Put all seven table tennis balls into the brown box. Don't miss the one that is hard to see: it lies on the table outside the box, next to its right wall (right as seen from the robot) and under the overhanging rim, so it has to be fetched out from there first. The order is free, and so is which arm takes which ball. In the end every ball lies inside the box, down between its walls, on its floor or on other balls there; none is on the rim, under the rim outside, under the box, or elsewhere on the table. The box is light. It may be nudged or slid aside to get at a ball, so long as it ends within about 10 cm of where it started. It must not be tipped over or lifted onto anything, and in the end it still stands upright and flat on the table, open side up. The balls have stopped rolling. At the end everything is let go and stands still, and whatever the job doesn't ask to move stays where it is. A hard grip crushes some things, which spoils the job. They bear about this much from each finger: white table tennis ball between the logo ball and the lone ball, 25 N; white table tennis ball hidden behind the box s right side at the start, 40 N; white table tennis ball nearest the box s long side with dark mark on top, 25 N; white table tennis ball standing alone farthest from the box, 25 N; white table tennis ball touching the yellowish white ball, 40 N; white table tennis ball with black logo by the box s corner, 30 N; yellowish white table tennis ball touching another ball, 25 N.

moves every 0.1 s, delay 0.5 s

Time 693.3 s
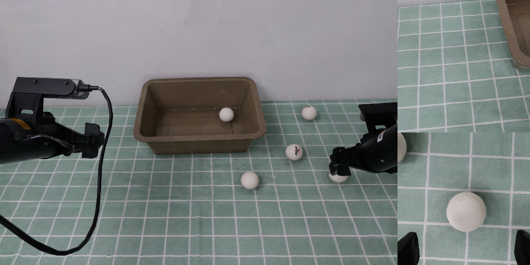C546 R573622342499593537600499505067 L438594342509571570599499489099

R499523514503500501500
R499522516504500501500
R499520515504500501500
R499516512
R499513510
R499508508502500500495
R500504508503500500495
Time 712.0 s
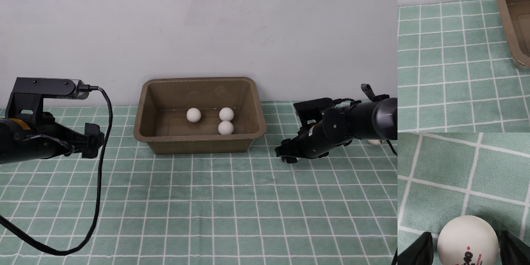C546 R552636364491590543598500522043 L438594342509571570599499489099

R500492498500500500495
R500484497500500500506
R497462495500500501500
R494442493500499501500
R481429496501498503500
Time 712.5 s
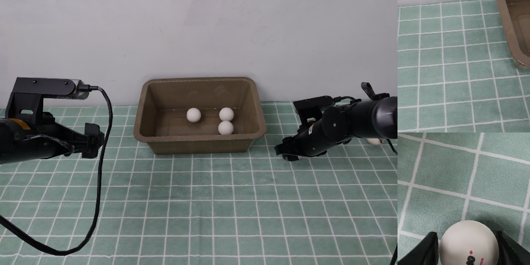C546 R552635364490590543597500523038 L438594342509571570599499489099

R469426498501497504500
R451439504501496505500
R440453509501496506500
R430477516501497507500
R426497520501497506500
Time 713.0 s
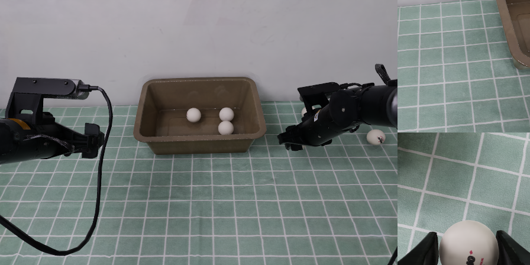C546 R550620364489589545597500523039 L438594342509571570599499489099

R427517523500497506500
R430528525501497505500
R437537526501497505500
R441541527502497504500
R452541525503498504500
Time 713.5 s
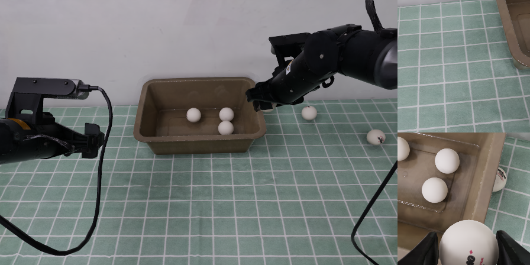C546 R527600371479585549595507529039 L438594342509571570599499489099

R460540522502499503500
R473535517502500502500
R481530514
R490519509
R494510506
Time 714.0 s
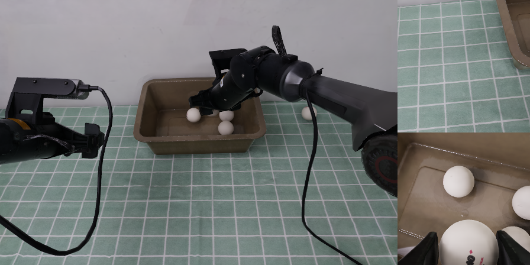C546 R497617383470582548593514534039 L438594342509571570599499489099

R497502504502500501514
R497499503502500501513
R497498503502500501507
R498498502
R498498501
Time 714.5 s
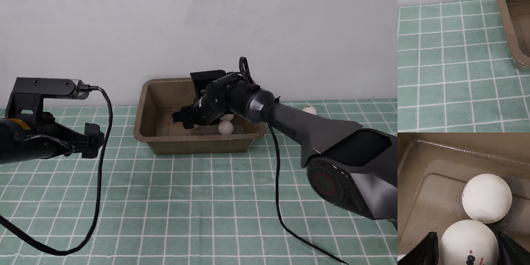C546 R490630387469582548593515534039 L438594342509571570599499489099

R499497501
R499497501
R499497501
R499498500
R499498500
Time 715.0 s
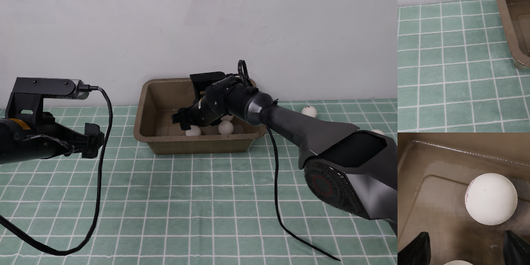C546 R490631388468581549593515534050 L438594342509571570599499489099

hold
hold
hold
hold
R501492500
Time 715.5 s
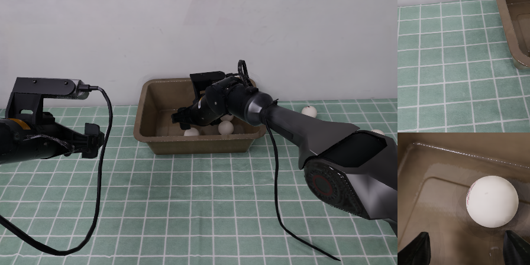C546 R489631388468581550593516534050 L438594342509571570599499489099

R502485499
R511468496
R520453493
R538450489499501498500
R555454487498503498500
R570469486496506497500
R577480485496508497500
R579490486496511496500
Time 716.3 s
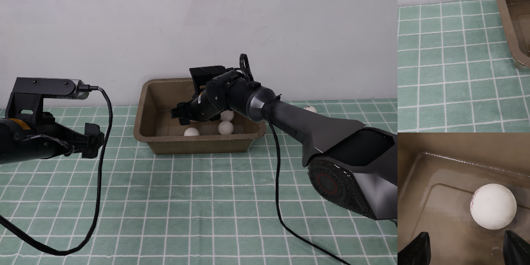C546 R490624388467580551592515535050 L438594342509571570599499489099

R579494486497512496500
R579499487498514496506
R581502488498515496506
R581506489498516496507
R581509488497517496500
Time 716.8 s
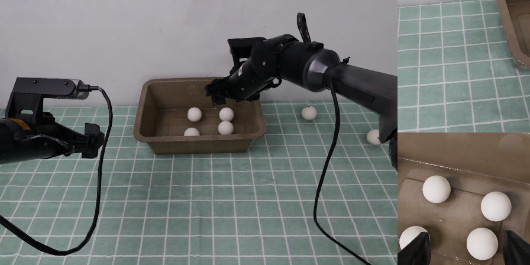C546 R514607383474582552595513528050 L438594342509571570599499489099

R581512488498517495505
R581514488498516495500
R581516488498515496500
R580517488498514496500
R578520488498511497500
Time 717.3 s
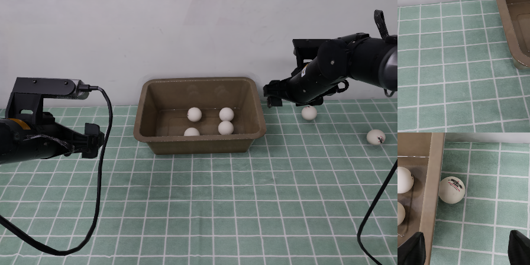C546 R550606376491585553600507506059 L438594342509571570599499489099

R575522488498508496500
R565523490499505497500
R553525492499504499500
R534524495
R520522496
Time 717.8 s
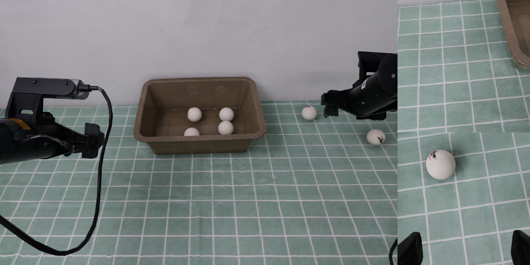C546 R583612371507586551599502483062 L438594342509571570599499489099

R509516497
R504511498
R503509497
R502508497
R502507497
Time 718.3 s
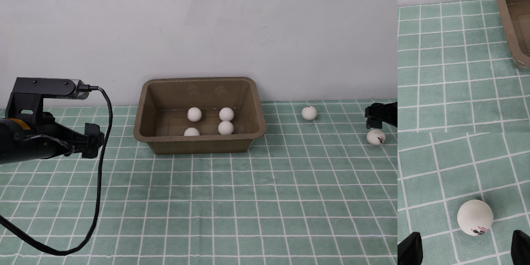C546 R603618369512585551598499478062 L438594342509571570599499489099

R502508497
R502507497
R501504498
hold
hold
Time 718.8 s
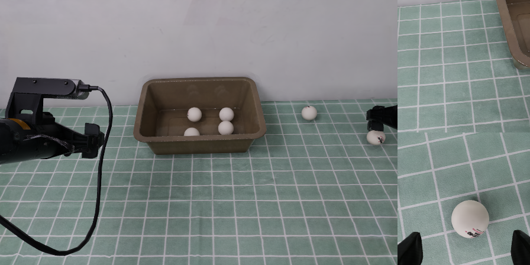C546 R604620369512585551598499479062 L438594342509571570599499489099

hold
R501505503
R502511506
R503518511
R504520516
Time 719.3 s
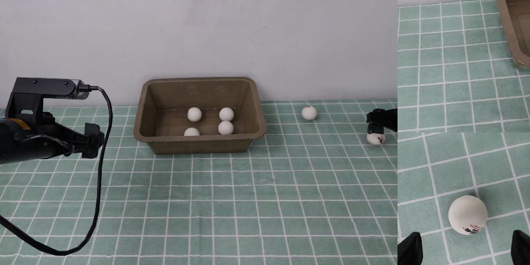C546 R604622368512586550598499478062 L438594342509571570599499489099

R505518518
R505515517
R504510515
R503507514
R503503511502500499495
R502500509502500499495
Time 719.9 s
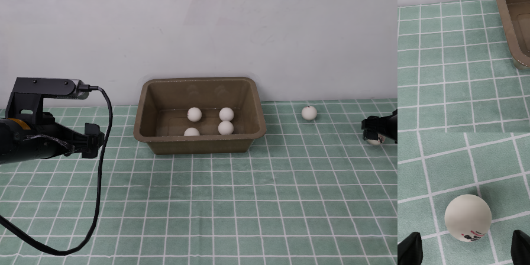C546 R605630370511587547598499478062 L438594342509571570599499489099

R501497508502500500492
R501496507502500500492
R501495506502500500492
R501495505502500499492
R501495505502500499492
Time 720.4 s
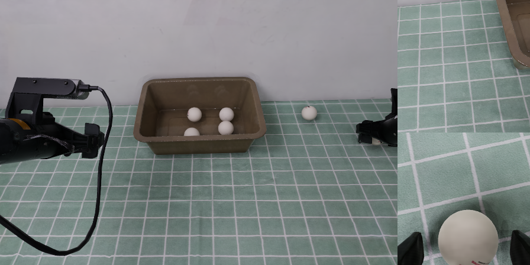C546 R606636373511587547598499478058 L438594342509571570599499489099

R501495505502500500492
R501496504501500500492
R501497503501500500492
R501499501500500500492
R500500500500500500495
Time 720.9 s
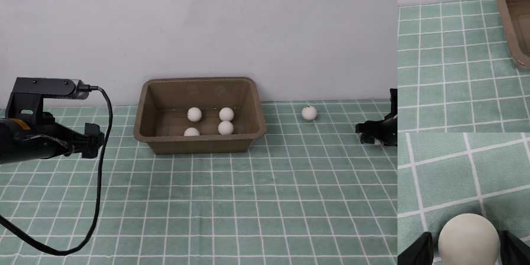C546 R606636374511587548598500478043 L438594342509571570599499489099

R500500500500500500495
R498493499500500500506
R496486499
R480471500500499500500
R463458501501497499500
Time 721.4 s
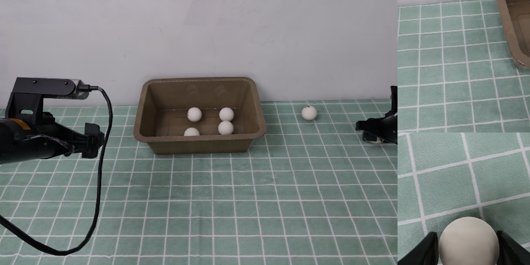C546 R606635375511586549598499478039 L438594342509571570599499489099

R444452503503493498500
R432454505504490498500
R427460506504487497500
R425465507505486497500
R423470508506484496500
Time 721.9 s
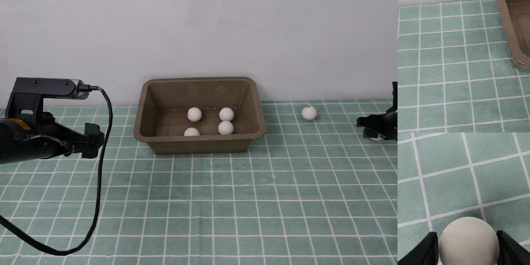C546 R604630375511586550598500478039 L438594342509571570599499489099

R423472509507482495500
R422476510508481495500
R421480511509481495500
R421488513508481495500
R420494515508481495500
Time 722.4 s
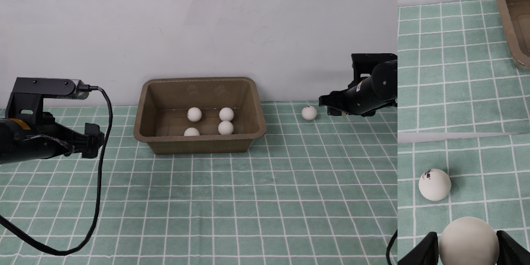C546 R572613380504581558600497497039 L438594342509571570599499489099

R420501518509482495500
R420506520509483496500
R426517522508485496500
R432526523507487497500
R447533521505490498500
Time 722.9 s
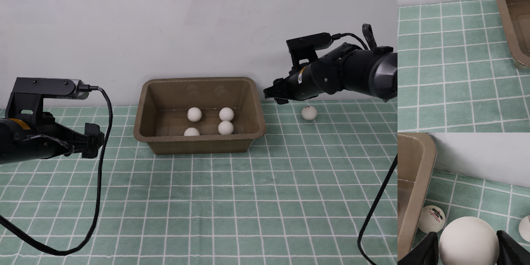C546 R539605386491574567597490524039 L438594342509571570599499489099

R459537520504493498500
R473533516503495499500
R483528513502497499500
R490517509
R493508506
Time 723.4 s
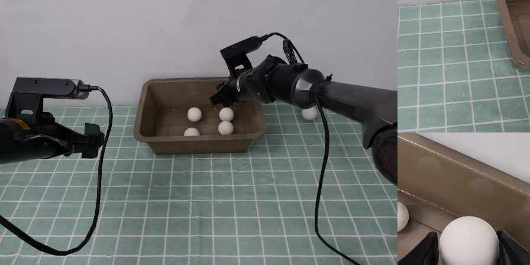C546 R512613395481568571590483541039 L438594342509571570599499489099

R494502503502499500514
R495499502502499500513
R496498501502499500507
R497497500
R496497500
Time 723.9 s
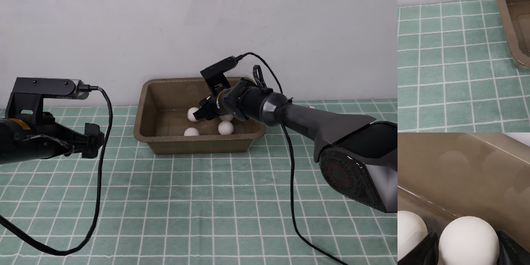C546 R503627401479568570587481545039 L438594342509571570599499489099

R496498499
R497498499
R498498500
R498499499
R498499499
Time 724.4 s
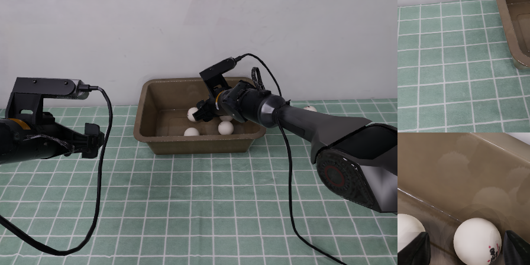C546 R503628402478567571587480545050 L438594342509571570599499489099

R498499499
hold
hold
hold
hold
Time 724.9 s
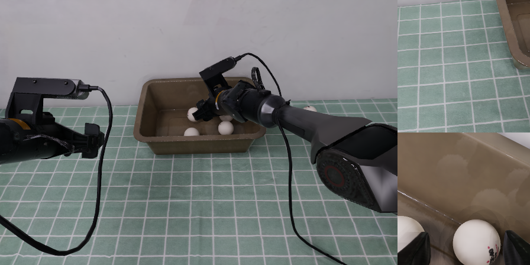C546 R502627402478566572587480545050 L438594342509571570599499489099

R501493499
R502486499
R510470496499502500500
R519457492498503501500
R538455487495507502500
R554458485494510502500
R571473485492514503500
R578485484490516503500
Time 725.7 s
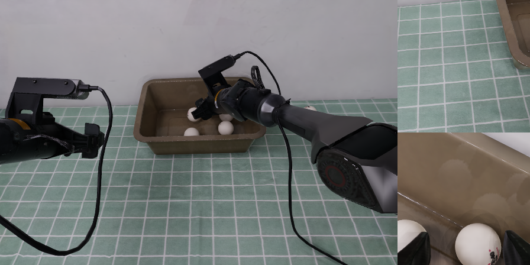C546 R502625402478566572587480545050 L438594342509571570599499489099

R581498484489517504508
R581505483489517505508
R580514484490516505509
R579518485491516505505
R573525488492513505505
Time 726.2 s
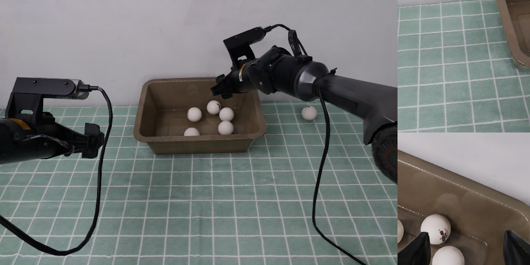C546 R518606397482567572592486536050 L438594342509571570599499489099

R569529491494511504500
R554532496496508503500
R541533499498505502500
R524529502
R512526502
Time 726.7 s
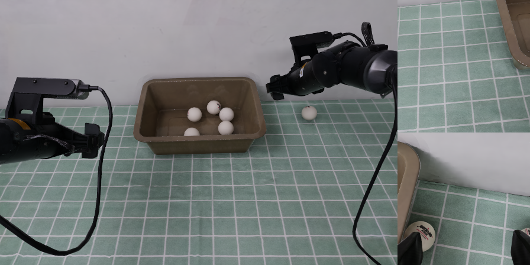C546 R551609391494576565599495515063 L438594342509571570599499489099

R505517501
R503510500
R503506499
R503506498
R503506498
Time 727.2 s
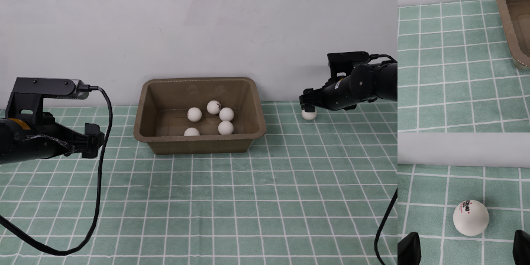C546 R570620390497578562600499506065 L438594342509571570599499489099

R503506498
R503505498
R502504499
R501502499
hold
hold
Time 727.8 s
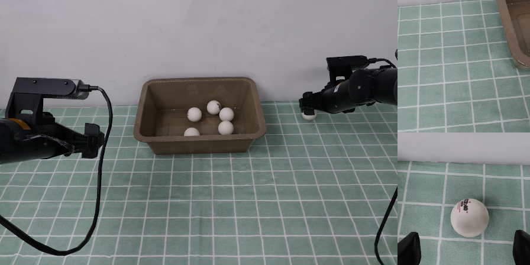C546 R570622390497578562600499506065 L438594342509571570599499489099

hold
hold
R500505504
R500509508
R500515514
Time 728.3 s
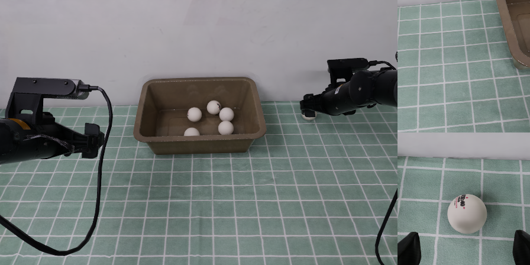C546 R571623390497579562600499505065 L438594342509571570599499489099

R499518520
R499516521
R499514519
R499509516
R500506515
R500502512502500500495
R500500509502500500495
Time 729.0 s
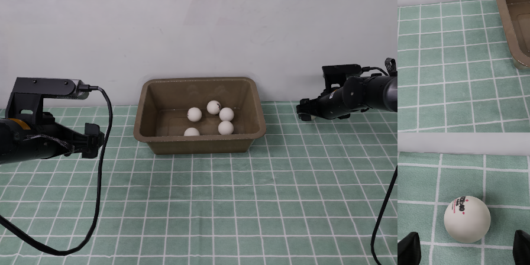C546 R571630393497580560600499506065 L438594342509571570599499489099

R500498506502501500492
R500496505502501500492
R499495505502500500492
R499495504501500500492
R499495504501500500492
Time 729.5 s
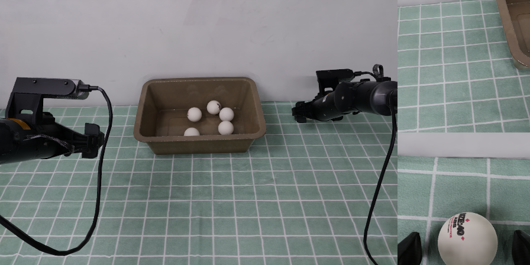C546 R570636398497580561600499506061 L438594342509571570599499489099

R499496503501500500492
R499499501500500500492
R499500500500500500492
R499500500500500500492
R499500500500500500492
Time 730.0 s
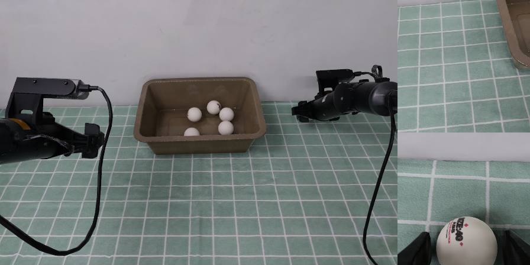C546 R571636399497579561600499505048 L438594342509571570599499489099

R500501499500500500495
R499493499500500500495
R498485498500499500506
R489465493
R479447489499498500500
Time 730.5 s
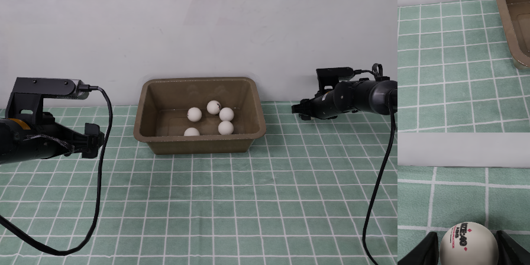C546 R571635399498578562600499505038 L438594342509571570599499489099

R460439484499496500500
R447440481499494500500
R435450480499492500500
R430458479498492500500
R425470480498491500500
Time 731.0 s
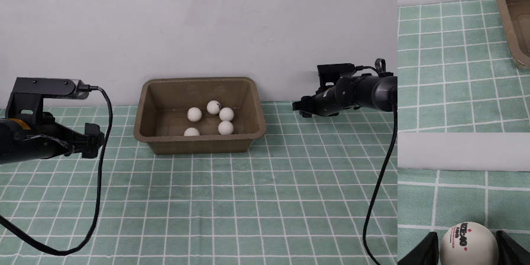C546 R569630398497579562600499505038 L438594342509571570599499489099

R423479480498491500500
R422493484498491500500
R422506487497491500500
R430529492497492499500
R438543496497494498500
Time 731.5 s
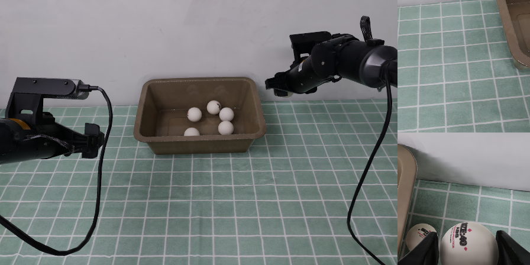C546 R541607392490579561599499517038 L438594342509571570599499489099

R455551501497496498500
R469551506498497499500
R483543508
R490534510
R493520508
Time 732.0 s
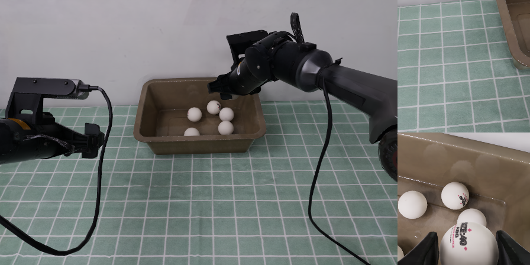C546 R511608388482579558596500529038 L438594342509571570599499489099

R495510506
R497502505502499501514
R498499504502499501513
R498498503501499501507
R498498502
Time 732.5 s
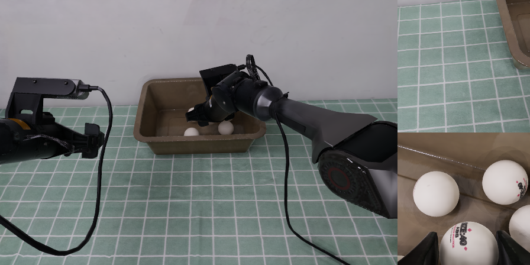C546 R500630390482582555595499532038 L438594342509571570599499489099

R498498501
hold
hold
hold
hold
